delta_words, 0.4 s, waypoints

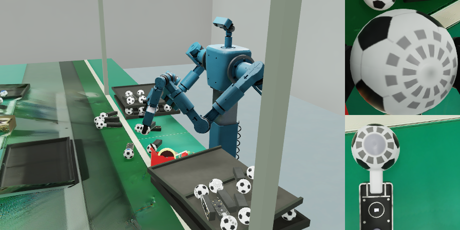R -182 734 2063, -49 87 3, -17 -13 98, 72. L -146 674 1646, -29 92 25, 14 -22 97, 57. Camera 866, 0 34 94, 100 0 0

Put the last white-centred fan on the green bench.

R right 0 L left 7 down 52 away 116 cw 4 close 41
